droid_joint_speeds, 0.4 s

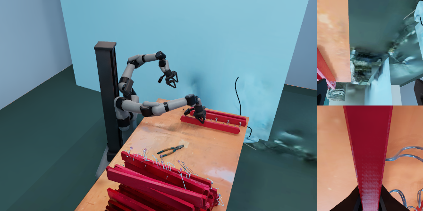R joints -98 32 -59 -54 -17 -62 -80, 590 -171 57, 35 -10 -93, 24 97 -1, 14. L joints -115 79 -64 -109 -15 -66 -60, 380 178 141, 58 -7 -81, 12 99 0, 89. Torso joints 160. Base. Camera 455 -1728 1239, -9 82 -56, 99 11 0

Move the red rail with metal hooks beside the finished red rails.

[0.03, -0.06, 0.03, 0.04, -0.05, 0.02, 0.02, 1.00, 0.00, 0.00, 0.00, 0.00, 0.00, 0.00, 0.00, 0.01, 0.000, 0.000, 0.000, 0.000]
